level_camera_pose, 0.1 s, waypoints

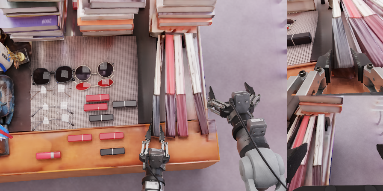R 239 1201 311, -11 57 82, 99 1 13, 100. L 37 1358 212, 5 35 94, 100 1 -5, 27. Camera 1384, 0 97 23, 100 0 0
R560800328489557582599501513100 L509840303505535594600501495027

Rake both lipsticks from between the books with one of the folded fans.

L510835302505533594600499495000
